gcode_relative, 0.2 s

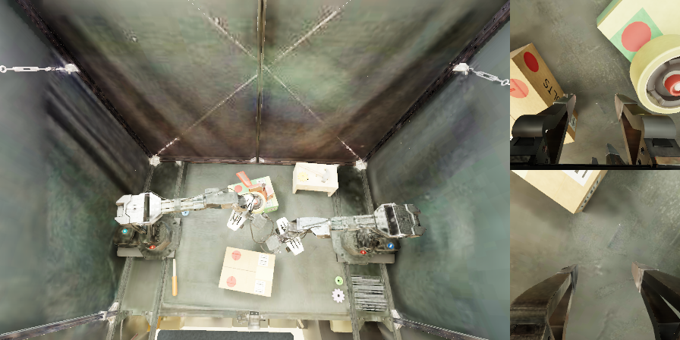R -22 -117 122, -12 20 -97, 88 48 -1, 54. L 60 54 174, -9 -15 -98, 87 -50 0, 44. Camera -175 8 1137, 44 0 -90, 2 -100 1

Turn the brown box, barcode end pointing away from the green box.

T1 G91 G1 X-11.8 Y4.1 Z-1.0 A0.0 B0.0 C0.0 S54.6
T2 G91 G1 X-24.4 Y10.9 Z-4.2 A-0.3 B0.3 C5.9 S49.0
